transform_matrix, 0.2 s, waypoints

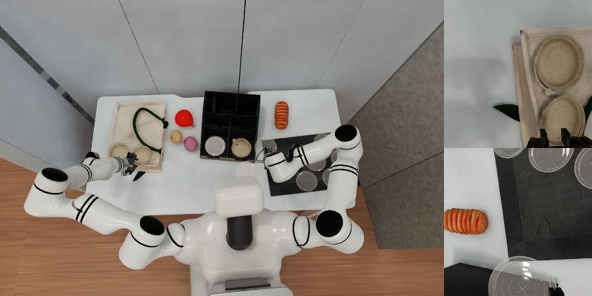R 324 -147 130, 37 -3 -93, -93 7 -37, 4. L 332 404 120, 34 -7 -94, 92 -19 34, 23. Camera -40 37 1278, 34 0 -94, -4 -100 -1
right matrix: -0.071 -0.928 0.366 0.324 -0.997 0.065 -0.028 -0.147 0.002 -0.367 -0.930 0.130; gripper: 0.004
left matrix: 0.202 0.920 0.336 0.332 0.979 -0.189 -0.073 0.404 -0.003 0.344 -0.939 0.120; gripper: 0.023

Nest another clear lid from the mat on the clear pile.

right matrix: -0.064 -0.943 0.326 0.324 -0.998 0.061 -0.020 -0.110 -0.001 -0.327 -0.945 0.132; gripper: 0.000
left matrix: 0.214 0.918 0.335 0.331 0.977 -0.202 -0.072 0.405 0.001 0.342 -0.940 0.120
